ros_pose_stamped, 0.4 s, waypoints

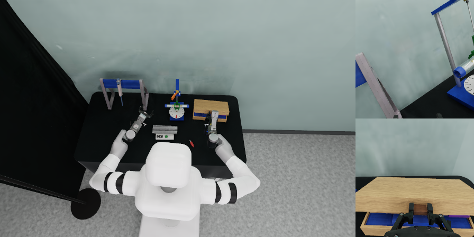R 596 -235 115, 96 -2 -27, -2 -100 0, 24. L 585 226 126, 95 -31 -9, -32 -88 -36, 69. Camera -157 -39 1333, 49 3 -87, 8 -100 1
right_pose: {position: {x: 0.5956, y: -0.2345, z: 0.1147}, orientation: {x: 0.795, y: -0.008, z: 0.606, w: 0.006}}
right_gripper: {position: 0.0240}
left_pose: {position: {x: 0.5845, y: 0.2263, z: 0.1263}, orientation: {x: -0.697, y: 0.248, z: -0.673, w: 0.019}}
left_gripper: {position: 0.0694}

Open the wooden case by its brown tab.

right_pose: {position: {x: 0.6342, y: -0.2353, z: 0.1599}, orientation: {x: 0.795, y: -0.008, z: 0.606, w: 0.007}}
right_gripper: {position: 0.0204}
